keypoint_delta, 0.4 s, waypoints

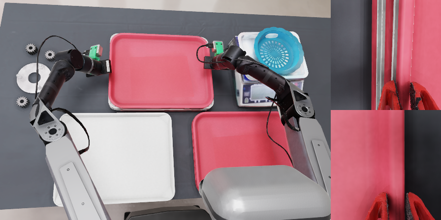R 321 937 480, -1 94 34, 100 0 3, 11. L -115 937 425, 45 86 25, 88 -47 3, 9. Camera 1010, 12 95 28, 99 -13 0

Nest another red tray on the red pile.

R502474500511500500489500499 L500476499492504500507496501
